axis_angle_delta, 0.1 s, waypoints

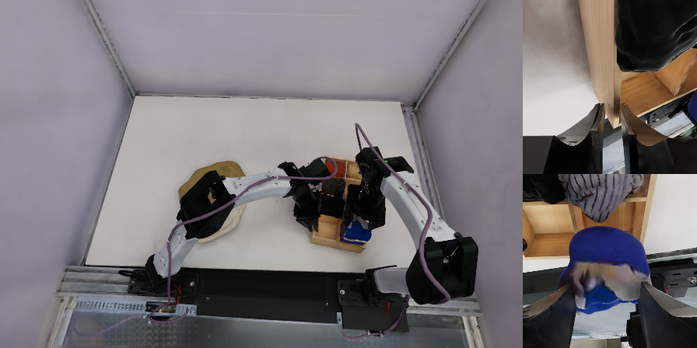R 170 -254 123, -1 0 -100, -18 -98 0, 51. L 191 -139 53, -8 -43 -90, -14 -89 44, 11. Camera -168 7 973, 50 3 -87, 5 -100 0

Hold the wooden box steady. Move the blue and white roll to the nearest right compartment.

right position: 0.9 -0.1 -1.3; rotation: -0.01 -0.06 1.00 0.7; gripper: 1.0
left position: 0.0 0.2 -0.1; rotation: 0.99 -0.07 0.11 0.4; gripper: 0.5
